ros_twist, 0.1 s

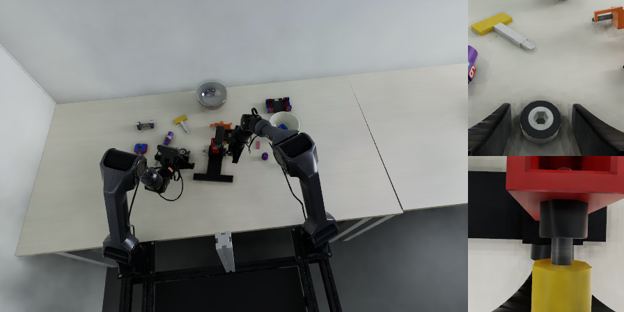R 387 -54 27, 5 33 -94, 99 -16 0, 15. L 406 152 19, 80 -31 -51, -36 -93 0, 52. Camera -156 -33 998, 47 -3 -88, -9 -100 -1

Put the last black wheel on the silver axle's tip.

right_twist: {linear: {x: 0.000, y: 0.000, z: 0.000}, angular: {x: 0.00, y: 0.00, z: 0.00}}
right_gripper: {position: 0.000}
left_twist: {linear: {x: 0.000, y: 0.000, z: 0.000}, angular: {x: 0.00, y: 0.00, z: 0.00}}
left_gripper: {position: 0.053}
